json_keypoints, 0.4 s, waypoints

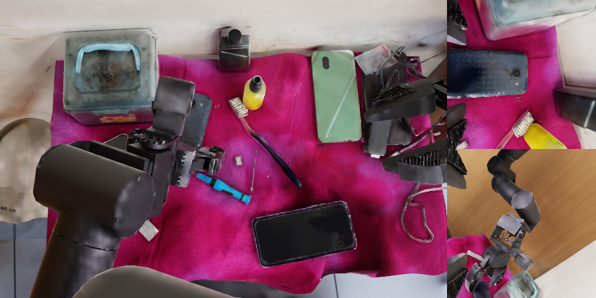R 325 -145 294, -26 94 -20, 77 7 -64, 82. L 380 92 7, 43 -8 -90, -18 -98 0, 76. Camera 157 7 912, 23 2 -97, 7 -100 0
{"right": {"points": [355.9, -258.4, 318.9, 285.4, -148.9, 327.0, 364.1, -141.3, 261.9]}, "left": {"points": [328.9, 101.8, 115.2, 371.7, 45.0, 7.3, 389.0, 139.4, 7.1]}}

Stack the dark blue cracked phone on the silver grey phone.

{"right": {"points": [355.1, -258.5, 318.1, 284.6, -149.0, 326.3, 363.1, -141.5, 261.0]}, "left": {"points": [332.9, 101.9, 109.2, 378.0, 57.2, 1.3, 390.7, 127.7, 1.2]}}
